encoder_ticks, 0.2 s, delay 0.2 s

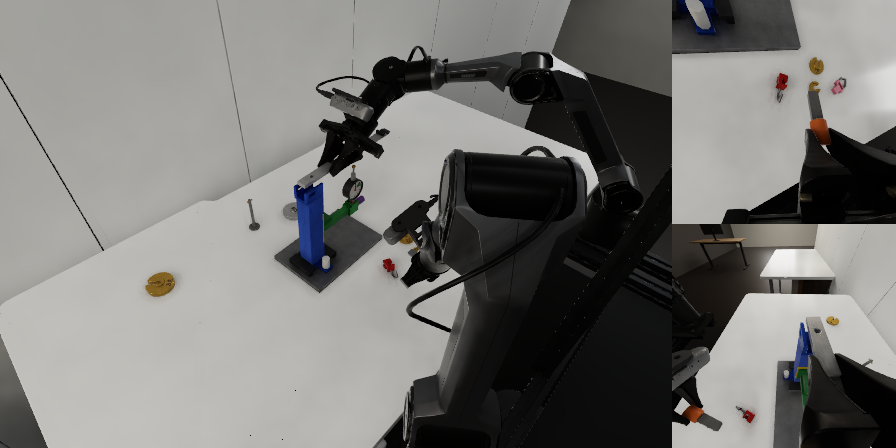R joints 26 131 -113 60 63 -91, 418 69 228, -3 87 -49, 100 4 0, 20. L joints -55 95 -33 -19 1 -26, 191 30 92, 29 -40 -87, -21 -91 35, 19. Camera -30 517 686, 50 -52 -69, -72 -69 0
2345,3535,762,2736,2762,1017,20,1422,3133,1671,1827,2062,1750,19

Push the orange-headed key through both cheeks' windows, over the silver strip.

2345,3535,762,2736,2762,1017,0,1445,3064,1630,2251,2229,1376,0
